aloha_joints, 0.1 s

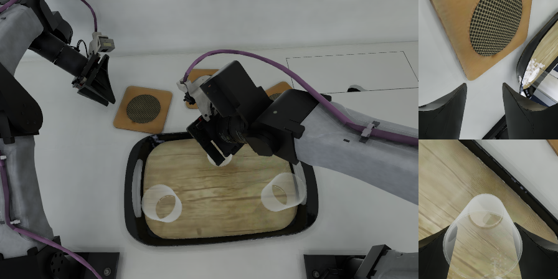R joints 47 98 69 -28 0 0, 275 -17 101, 37 40 -84, 73 -68 0, 67. L joints 9 152 139 -96 37 32, 417 287 63, -15 -64 -76, -24 -72 65, 43. Camera 72 1 576, 40 1 -92, 1 -100 -1
[0.155, 2.645, 2.433, -1.667, 0.652, 0.561, 0.49, 0.815, 1.715, 1.200, -0.486, -0.001, -0.001, 0.77]

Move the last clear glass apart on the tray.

[0.155, 2.646, 2.433, -1.667, 0.652, 0.561, 0.49, 0.809, 1.709, 1.214, -0.481, 0.003, 0.001, 0.64]
